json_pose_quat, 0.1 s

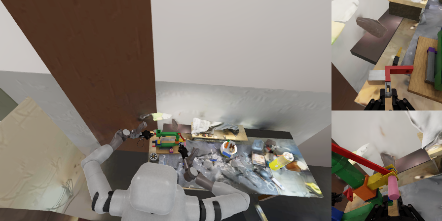R 482 -150 83, 95 24 -22, 9 -84 -54, 16. L 582 114 54, 37 -78 -51, -90 -44 2, 12. Camera -102 -39 1193, 65 4 -76, 8 -100 2
{"right": {"position": [0.482, -0.150, 0.083], "rotation": [0.252, -0.770, 0.131, -0.571], "gripper": 0.016}, "left": {"position": [0.582, 0.114, 0.054], "rotation": [0.269, 0.738, -0.456, 0.418], "gripper": 0.012}}

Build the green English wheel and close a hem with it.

{"right": {"rotation": [0.252, -0.770, 0.131, -0.572]}, "left": {"position": [0.584, 0.114, 0.080], "rotation": [0.268, 0.737, -0.456, 0.421], "gripper": 0.000}}
